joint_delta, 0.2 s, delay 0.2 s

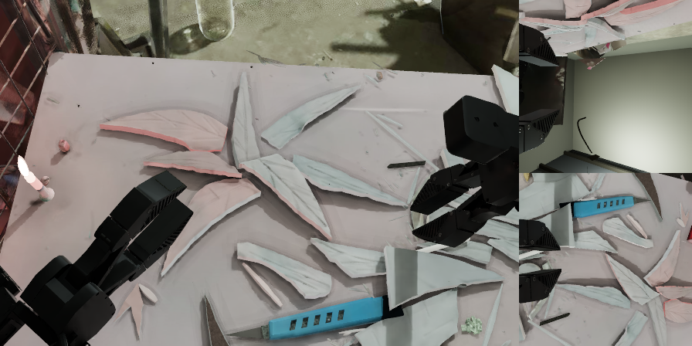R joints -85 -54 100 -103 -41 34 50, 452 -131 61, -6 42 -90, 100 3 -5, 27. L joints 31 27 6 -126 115 22 0, 415 152 165, 81 -59 -2, 2 1 100, 61. Camera 156 46 777, 43 3 -90, 7 -100 0

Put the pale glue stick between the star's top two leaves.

R511472523577577313597498 L500500500500500500500501
